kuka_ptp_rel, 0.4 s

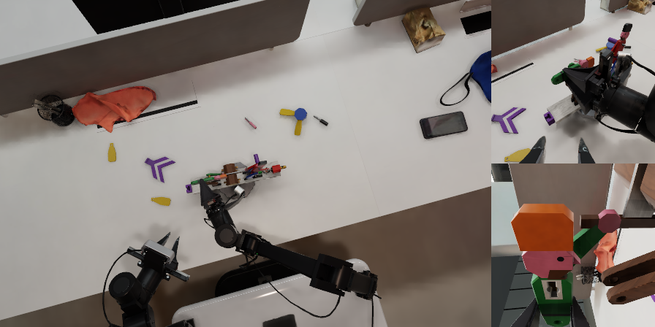R joints 55 122 84 33 43 95, 430 118 207, 97 22 -9, -9 0 -100, 24. L joints 5 57 66 -42 39 24, 295 222 312, 69 -58 -44, -64 -77 1, 24. Camera 277 27 1353, 16 -4 -99, -26 -97 0

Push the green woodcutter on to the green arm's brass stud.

R: PTP_REL {A1 -0.48, A2 0.19, A3 0.88, A4 -1.10, A5 -0.68, A6 0.84}
R: GRIP(0.0)
L: GRIP(25.0)
